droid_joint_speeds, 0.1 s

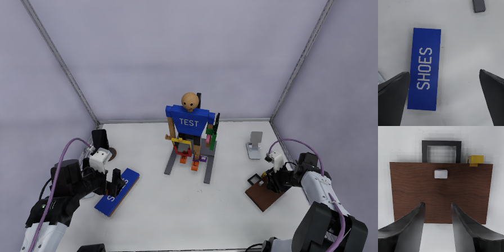R joints -30 81 52 -44 -32 -58, 273 -390 89, 50 33 -80, 54 -84 -1, 36. L joints 4 46 48 -39 22 16, 250 272 211, 77 -31 -56, -38 -93 0, 90. Camera -79 -18 836, 69 -1 -72, -2 -100 0

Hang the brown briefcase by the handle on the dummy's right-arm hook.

[0.16, 0.22, -0.09, 0.37, 0.04, 0.14, 0.60, 0.00, 0.00, 0.00, 0.00, 0.00, 0.00, 0.00]
